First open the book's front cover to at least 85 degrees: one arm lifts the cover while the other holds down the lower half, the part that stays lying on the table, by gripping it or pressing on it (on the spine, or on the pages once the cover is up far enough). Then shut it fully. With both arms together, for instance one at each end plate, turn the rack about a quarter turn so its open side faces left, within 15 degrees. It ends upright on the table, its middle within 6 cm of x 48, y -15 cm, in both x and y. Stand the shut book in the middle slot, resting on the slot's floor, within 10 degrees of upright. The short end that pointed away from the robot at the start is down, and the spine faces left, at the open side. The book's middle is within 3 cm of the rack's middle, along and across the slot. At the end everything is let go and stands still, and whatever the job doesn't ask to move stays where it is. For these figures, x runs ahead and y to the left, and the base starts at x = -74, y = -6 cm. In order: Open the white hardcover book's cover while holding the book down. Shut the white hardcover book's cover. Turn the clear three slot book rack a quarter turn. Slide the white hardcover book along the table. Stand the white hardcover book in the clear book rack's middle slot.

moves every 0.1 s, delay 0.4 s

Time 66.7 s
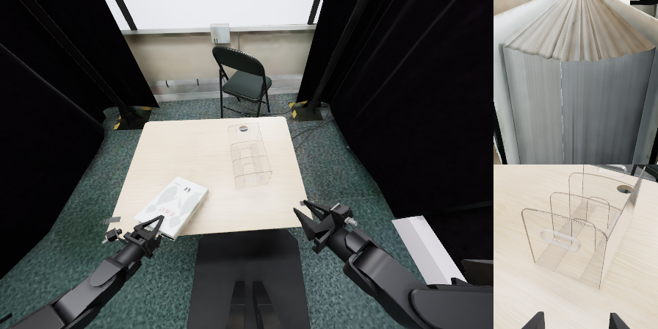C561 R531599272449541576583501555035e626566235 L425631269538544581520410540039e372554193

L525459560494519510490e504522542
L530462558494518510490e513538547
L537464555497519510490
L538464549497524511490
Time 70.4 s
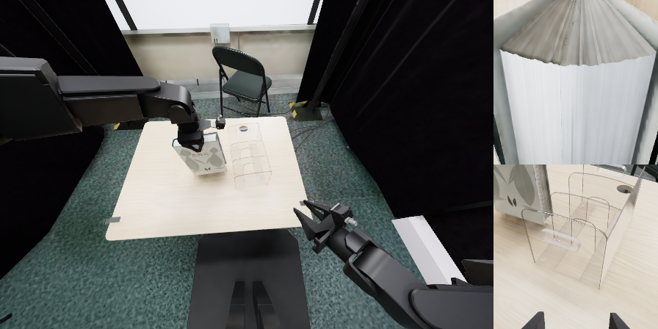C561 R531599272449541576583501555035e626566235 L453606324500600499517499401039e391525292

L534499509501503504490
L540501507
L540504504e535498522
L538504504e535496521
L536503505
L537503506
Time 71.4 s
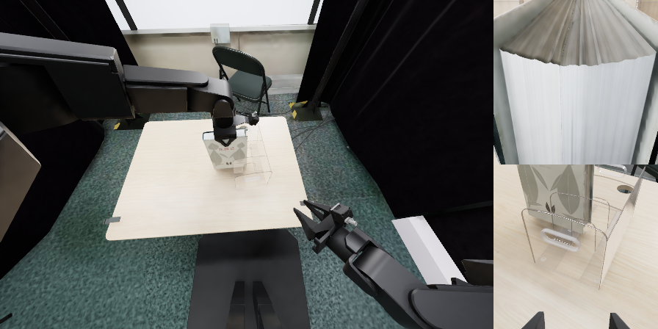C561 R531599272449541576583501555035e626566235 L481605330495600502515503401039e415526306

L506508503
L498506500
L496505497
L496505497
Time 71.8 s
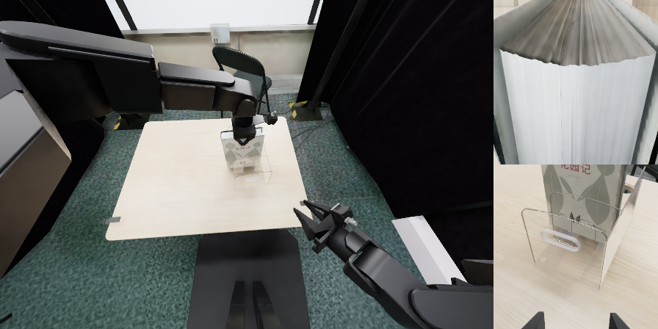C561 R531599272449541576583501555035e626566235 L493606331496600502514502401039e425526310

L496505497
L496505497
L497504498
L498503498
L498503498
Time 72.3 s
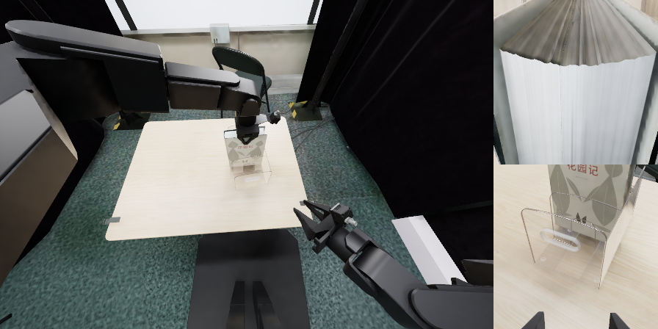C561 R531599272449541576583501555035e626566235 L494607333495600502514503401039e428526310

L499503498
L500502498
L500502498
L500502498
L500502498
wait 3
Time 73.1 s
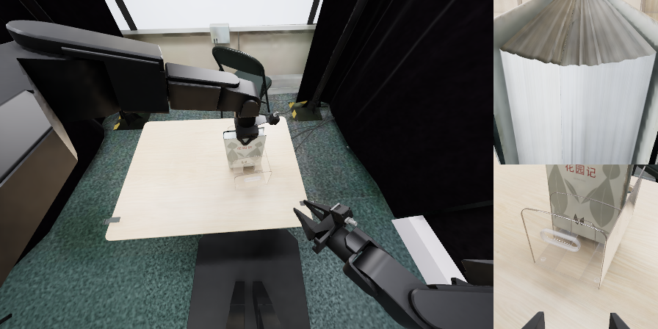C561 R531599272449541576583501555035e626566235 L494607332494600501515502401039e428526310

hold
L500502500
L500505500
L499507500
L499507501
L500504502e505493502
L500503502e506491502
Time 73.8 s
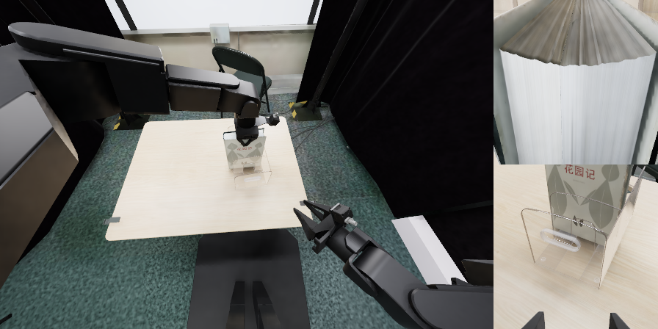C561 R531599272449541576583501555035e626566235 L494608332495600501515502401039e428526310

L499500503502501501528
L499500503501500501528
L499500502501500501525
L499500502501501501507
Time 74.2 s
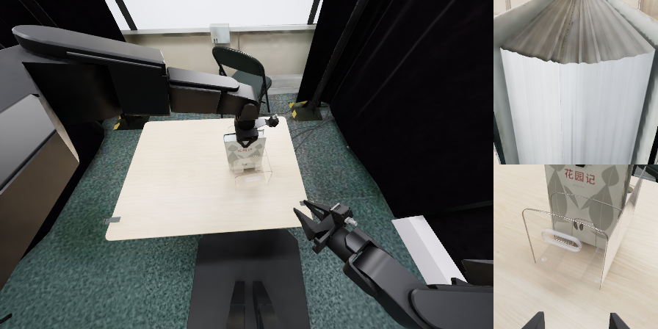C561 R531599272449541576583501555035e626566235 L494610331496600500515501401039e428527310

hold
hold
hold
L500487500
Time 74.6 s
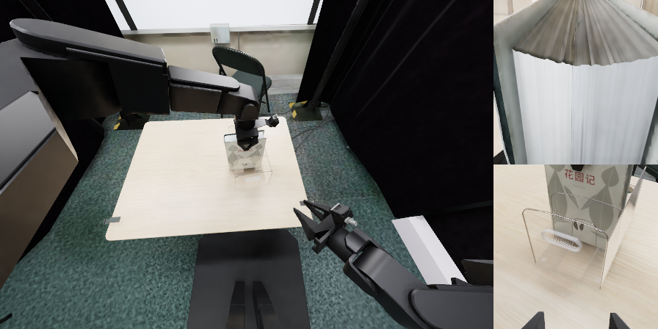C561 R531599272449541576583501555035e626566235 L494610332496600501516501401065e429526311

L501475500
L503464499
L503463497
L491470487e484473496
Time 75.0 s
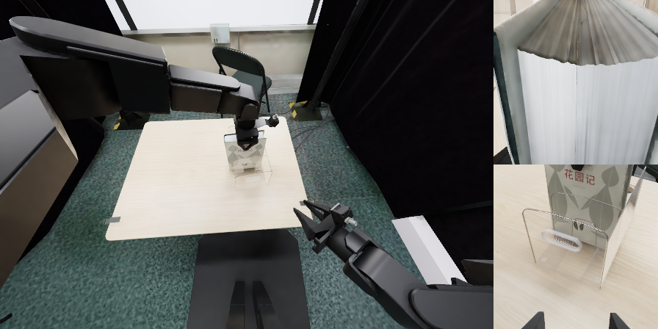C561 R531599272449541576583501555035e626566235 L494610332495600501515502401065e429525311

L479476479e474473492
L464485466
L459495457
L461498455497502500500
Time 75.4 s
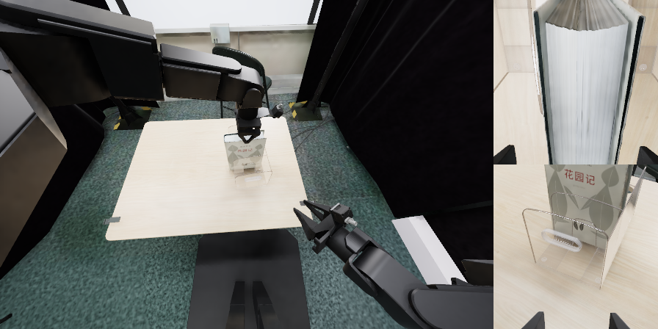C561 R531599272449541576583501555035e626566235 L495598332495600502515503401065e427518311

L466496461e466488483
L482495477e483488490
L492497489
L500500495
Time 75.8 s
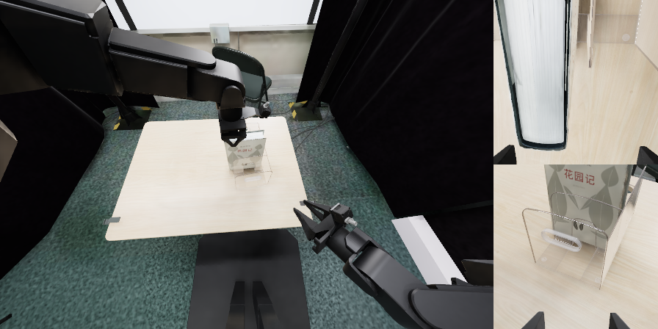C561 R531599272449541576583501555035e626566235 L482592322495600502517503401065e415511306

L499501497
L499500497
L499501496
L500500497
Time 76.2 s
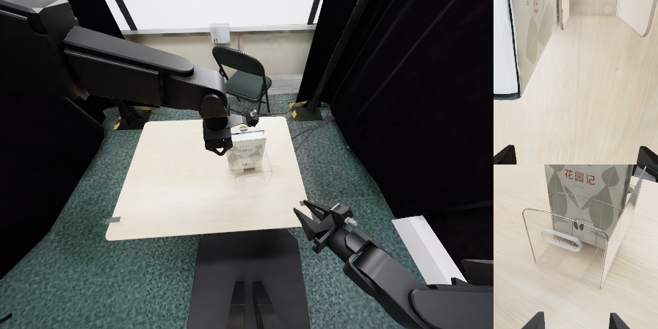C561 R531599272449541576583501555035e626566235 L475591315495600502516502401065e408508303

L500500497
hold
hold
hold
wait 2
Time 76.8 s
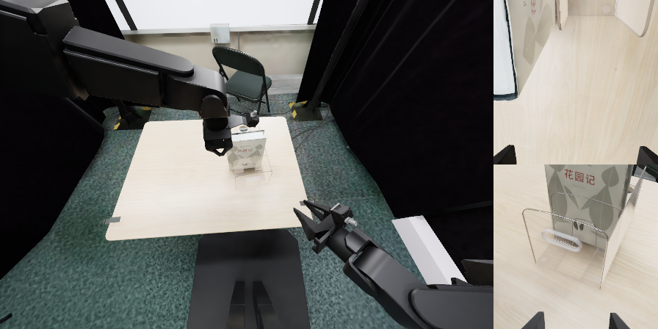C561 R531599272449541576583501555035e626566235 L475591314495600501515502401065e408508303

hold
hold
hold
hold
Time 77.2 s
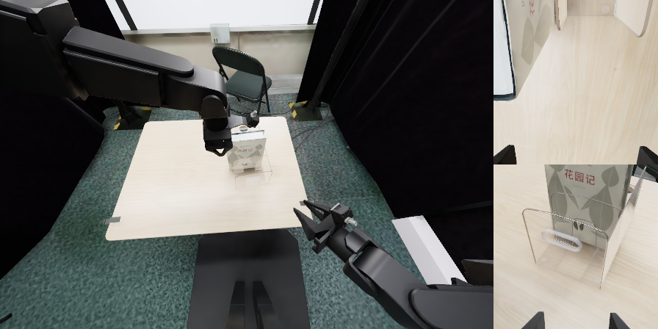C561 R531599272449541576583501555035e626566235 L476591314495600501515502401065e408508303

hold
hold
hold
hold
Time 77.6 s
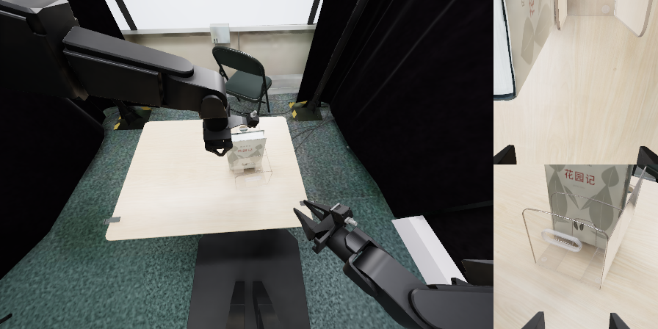C561 R531599272449541576583501555035e626566235 L475591314495600501515502401065e408508303

hold
hold
hold
hold
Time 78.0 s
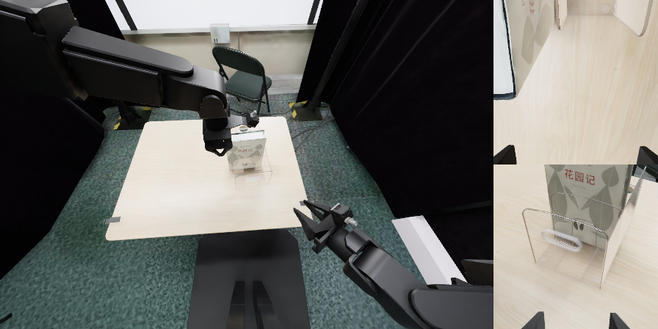C561 R531599272449541576583501555035e626566235 L475591314495600501515502401065e408508303

done
